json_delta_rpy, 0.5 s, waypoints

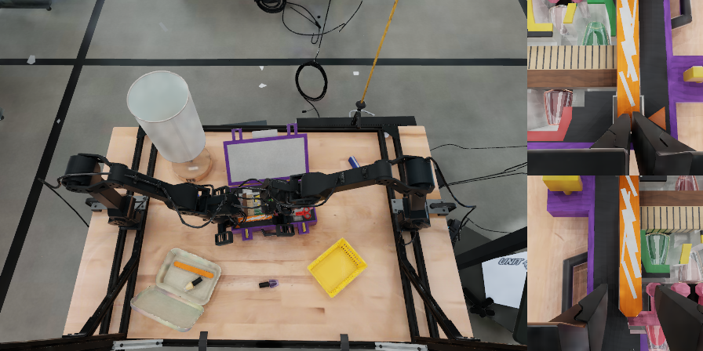R 8 -11 66, -5 42 -90, 99 13 0, 30. L -7 109 53, 6 -46 -89, -99 -11 -1, 0. Camera -299 4 1055, 41 1 -91, 1 -100 -1

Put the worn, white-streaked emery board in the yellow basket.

{"right": {"position": {"x": 0.0, "y": 0.1, "z": -0.9}, "rotation": {"roll": -0.4, "pitch": 0.0, "yaw": 0.0}, "grip": 0.00}, "left": {"position": {"x": -0.1, "y": 1.1, "z": -0.8}, "rotation": {"roll": 0.2, "pitch": -0.2, "yaw": 0.2}}}
